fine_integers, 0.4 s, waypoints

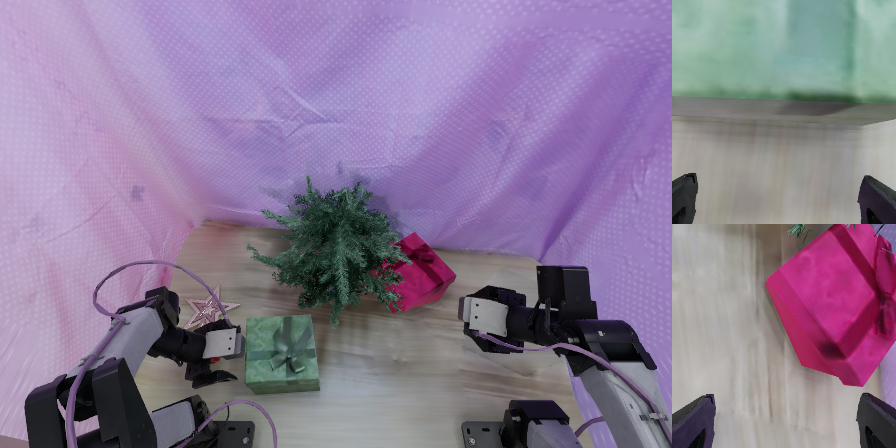R 192 -227 189, 48 49 -72, 87 -16 47, 63. L 148 270 67, 5 -55 -83, -99 -10 0, 74. Camera -101 19 828, 64 3 -77, 1 -100 -3
19158,-22720,18863,-20792,-20239,-11620,6281,14797,27013,6666,19918,-17957,6018,7450

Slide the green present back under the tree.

19114,-22685,18865,-20821,-20252,-11540,6256,14721,26889,6754,19868,-17929,6014,7338
